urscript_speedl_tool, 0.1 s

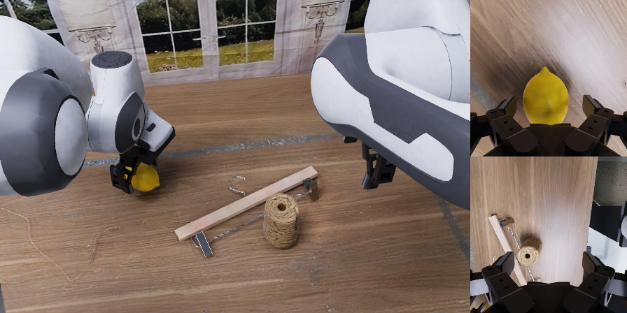R 194 564 462, 0 100 2, 16 2 -99, 85. L -211 838 642, 0 100 -1, -47 -1 -88, 85. Camera 879, 0 77 64, 100 0 0

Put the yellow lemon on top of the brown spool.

speedl(in_tool([0.000, 0.000, 0.000, 0.00, 0.00, 0.00]), a=5) # right
rq_move(0) # right
speedl(in_tool([0.000, 0.000, 0.000, 0.00, 0.00, 0.00]), a=5) # left
rq_move(0) # left
